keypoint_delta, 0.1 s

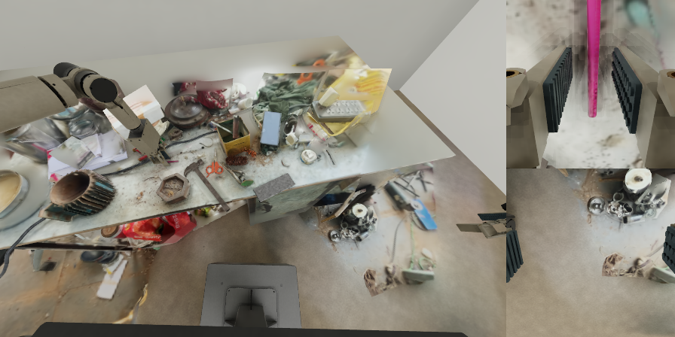R 627 479 82, -6 99 16, 94 0 34, 76. L -340 551 330, 0 100 0, -11 0 99, 24. Base. Head 0 62. Camera 572, 1 88 47, 100 -1 0

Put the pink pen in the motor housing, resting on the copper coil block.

R500500500500500500500500500 L500502500500500505501500496 B500500500 E500500
